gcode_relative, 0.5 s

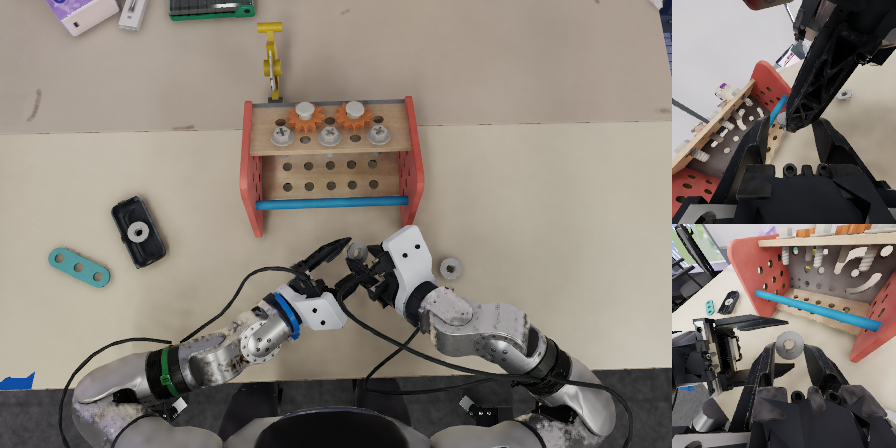R 253 -51 120, 60 60 -53, 56 -79 -26, 32. L 253 -39 118, 63 -76 -14, -68 -47 -56, 45. Camera 103 -6 847, 26 -1 -97, -2 -100 1

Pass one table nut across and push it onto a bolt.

T1 G91 G1 X0.0 Y0.0 Z0.0 A0.0 B0.0 C0.0 S0.0
T2 G91 G1 X0.8 Y-0.8 Z-0.4 A0.1 B-0.2 C0.1 S41.7
